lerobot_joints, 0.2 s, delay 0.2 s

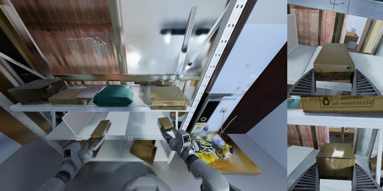R joints -103 -28 -6 -145 17 -19 -15, 424 -149 308, 91 20 -37, 21 -98 0, 80. L joints 115 25 -19 -128 -39 0 -1, 379 362 258, 92 -4 -40, 2 -99 15, 88. Base. Camera 55 26 838, 84 0 -54, 0 -100 1
{"right_j1.pos": -102.5, "right_j2.pos": -28.4, "right_j3.pos": -6.1, "right_j4.pos": -144.9, "right_j5.pos": 17.3, "right_j6.pos": -19.0, "right_j7.pos": -14.9, "right_grip.pos": 67, "left_j1.pos": 115.4, "left_j2.pos": 24.5, "left_j3.pos": -19.0, "left_j4.pos": -128.1, "left_j5.pos": -39.2, "left_j6.pos": -0.2, "left_j7.pos": -1.0, "left_grip.pos": 73, "forward.pos": 0.0, "left.pos": 0.0, "turn_left.pos": 0.0}

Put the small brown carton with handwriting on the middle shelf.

{"right_j1.pos": -102.5, "right_j2.pos": -28.4, "right_j3.pos": -6.1, "right_j4.pos": -144.9, "right_j5.pos": 17.3, "right_j6.pos": -19.0, "right_j7.pos": -14.9, "right_grip.pos": 58, "left_j1.pos": 97.0, "left_j2.pos": 23.9, "left_j3.pos": 0.5, "left_j4.pos": -117.4, "left_j5.pos": -40.7, "left_j6.pos": 0.4, "left_j7.pos": 8.4, "left_grip.pos": 65, "forward.pos": 0.2, "left.pos": 0.2, "turn_left.pos": 0.0}
